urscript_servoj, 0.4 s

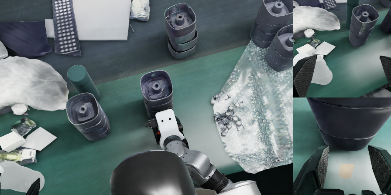R joints -6 -6 28 -25 30 47 -45, 281 -62 34, 81 0 -58, 2 -100 2, 48. L joints 35 64 101 -37 -58 85 -63, 165 277 272, 76 -31 -57, -37 -93 0, 82. Camera 2 -12 919, 38 -2 -93, -25 -97 -8
servoj([-0.1039, -0.1127, 0.4888, -0.4421, 0.5242, 0.8173, -0.7921]) # right
rq_move(105) # right
servoj([0.6120, 1.1168, 1.7661, -0.6492, -1.0089, 1.4843, -1.1058]) # left
rq_move(0) # left

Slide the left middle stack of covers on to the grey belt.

servoj([-0.2903, -0.0751, 0.3787, -0.2482, 0.5523, 0.8336, -0.7327]) # right
rq_move(102) # right
